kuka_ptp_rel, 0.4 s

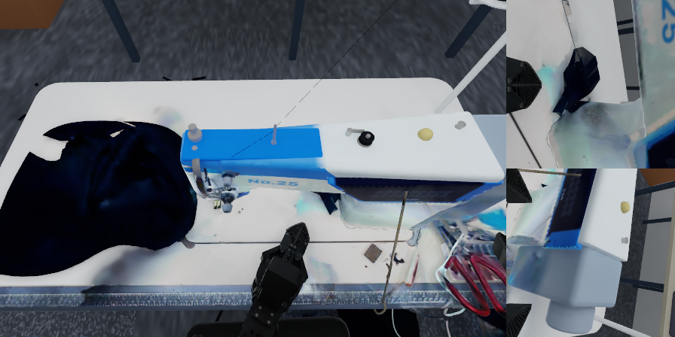R joints 62 -9 -47 -160 -29 41 28, 269 -337 203, 79 20 -58, 27 -96 3, 108. L joints 31 12 -36 -114 -9 11 9, 301 -52 32, 81 -44 -38, -48 -88 0, 0. Camera 157 39 571, 47 1 -88, -1 -100 -1

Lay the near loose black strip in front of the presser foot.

L: PTP_REL {A1 -4.26, A2 0.97, A3 -4.71, A4 2.00, A5 3.51, A6 1.12, A7 5.76}
